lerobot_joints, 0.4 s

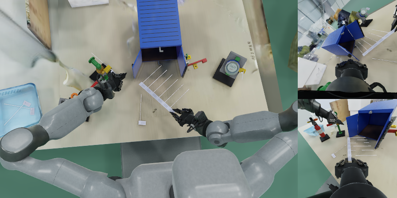R joints 28 33 -113 133 87 6 33, 327 -44 82, 45 54 -71, 65 -75 -15, 19. L joints -45 -29 109 -109 -41 8 -1, 522 169 149, 58 -50 -64, -81 -24 -54, 0. Camera 109 85 1492, 20 -1 -98, -8 -100 0
{"right_j1.pos": 28.1, "right_j2.pos": 32.9, "right_j3.pos": -112.9, "right_j4.pos": 133.1, "right_j5.pos": 86.9, "right_j6.pos": 6.1, "right_j7.pos": 33.1, "right_grip.pos": 21, "left_j1.pos": -44.8, "left_j2.pos": -28.8, "left_j3.pos": 109.2, "left_j4.pos": -109.4, "left_j5.pos": -41.0, "left_j6.pos": 8.5, "left_j7.pos": -1.3, "left_grip.pos": 0}

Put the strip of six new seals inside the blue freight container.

{"right_j1.pos": 22.7, "right_j2.pos": 45.9, "right_j3.pos": -98.7, "right_j4.pos": 135.4, "right_j5.pos": 107.7, "right_j6.pos": 12.9, "right_j7.pos": 53.7, "right_grip.pos": 0, "left_j1.pos": -44.8, "left_j2.pos": -28.8, "left_j3.pos": 109.2, "left_j4.pos": -109.4, "left_j5.pos": -41.0, "left_j6.pos": 8.5, "left_j7.pos": -1.3, "left_grip.pos": 0}
